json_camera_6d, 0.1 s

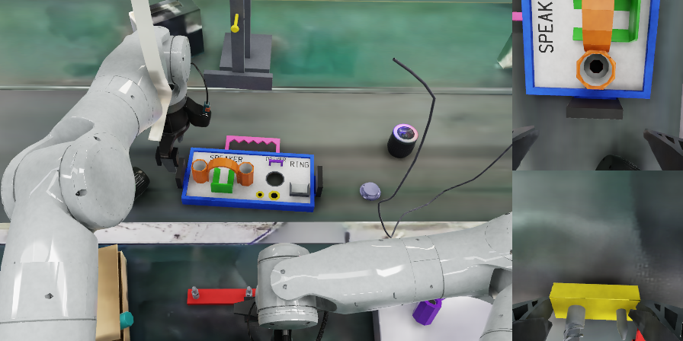R 38 259 839, -1 43 90, -100 1 -2, 59. L -166 -37 954, -1 58 82, -6 81 -58, 78. Camera 855, 1 -58 -81
{"right": {"position": [0.038, 0.259, 0.839], "rotation": [0.013, 0.903, -0.429, -1.000, 0.007, -0.016], "gripper": 0.059}, "left": {"position": [-0.166, -0.037, 0.954], "rotation": [0.998, 0.061, -0.026, -0.065, 0.815, -0.576], "gripper": 0.078}}

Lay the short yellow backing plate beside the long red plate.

{"right": {"position": [0.038, 0.259, 0.839], "rotation": [0.012, 0.903, -0.430, -1.000, 0.007, -0.014], "gripper": 0.023}, "left": {"position": [-0.166, -0.037, 0.954], "rotation": [0.998, 0.062, -0.025, -0.065, 0.815, -0.576], "gripper": 0.079}}
